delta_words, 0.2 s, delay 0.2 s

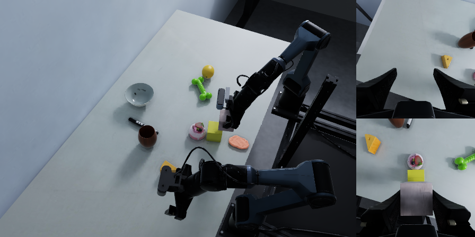R 185 936 682, -34 94 5, 17 1 99, 59. L -20 886 349, -47 88 8, 16 0 99, 92. Camera 1064, 0 81 59, 100 0 0

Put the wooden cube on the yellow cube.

R left 30 down 11 away 4 tipaway 0 close 25 L right 0 close 1
